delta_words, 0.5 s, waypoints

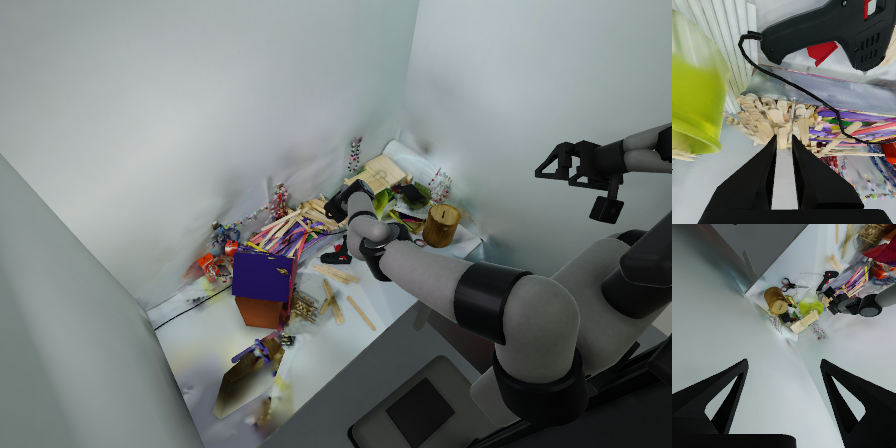R 450 517 535, -34 82 45, -94 -34 -9, 89. L -8 858 721, -41 86 31, -61 0 -79, 18. Camera 955, 1 78 62, 100 -1 0

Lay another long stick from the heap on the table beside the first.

L right 2 down 3 away 1 tipaway 0 close 14
